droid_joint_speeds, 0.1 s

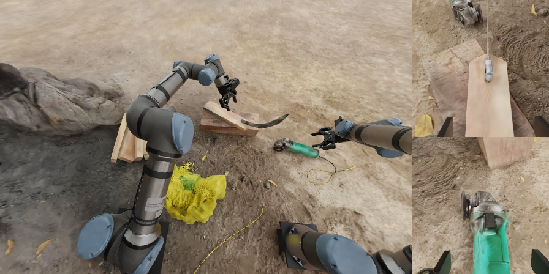R joints -114 -123 -104 -52 129 261, 527 -587 160, 14 63 -76, 95 -30 -8, 88. L joints -105 -148 -41 -91 58 109, 704 -92 242, -28 -48 -83, -85 53 -2, 88. Camera 86 24 900, 50 5 -87, 7 -100 -2

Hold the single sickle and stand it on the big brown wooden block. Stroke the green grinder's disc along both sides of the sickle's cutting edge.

[0.00, 0.00, 0.00, 0.00, 0.00, 0.00, 0.00, -0.01, 0.00, 0.02, 0.00, 0.00, -0.01, 0.00]
